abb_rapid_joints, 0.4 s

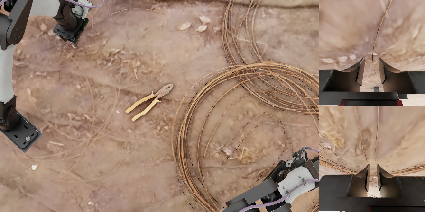R joints -21 146 104 -53 -9 -18, 384 -441 234, -2 18 -98, -7 -98 -18, 19. L joints 16 129 71 -24 1 5, 353 412 229, 14 3 -99, 18 -98 0, 40. Camera 68 -258 1570, 22 19 -96, 65 -76 0
T_ROB_R: MoveAbsJ [-21.4,145.7,103.8,-53.1,-9.4,-18.0], vmax, fine, tool0;
T_ROB_R: g_MoveTo 19.4;
T_ROB_L: MoveAbsJ [16.0,128.6,71.0,-24.2,0.9,5.5], vmax, fine, tool0;
T_ROB_L: g_MoveTo 40.4;

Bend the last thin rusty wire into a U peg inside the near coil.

T_ROB_R: MoveAbsJ [-18.9,129.5,105.2,-69.7,-9.4,-18.3], vmax, fine, tool0;
T_ROB_R: g_MoveTo 20.1;
T_ROB_L: MoveAbsJ [15.9,130.5,70.4,-20.7,1.0,5.8], vmax, fine, tool0;
T_ROB_L: g_MoveTo 39.6;
